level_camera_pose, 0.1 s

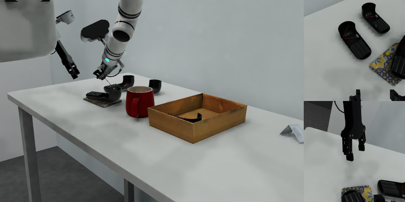R -176 271 1194, -31 60 74, 73 -35 59, 0. L -292 277 1279, 46 88 4, 9 0 -100, 62. Camera 362, 0 29 96, 100 0 0
R456568548469560574573465559000 L427569570546588504509500400062

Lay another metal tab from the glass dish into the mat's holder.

R453571548465560572570465562000 L427569570546589505509500400062
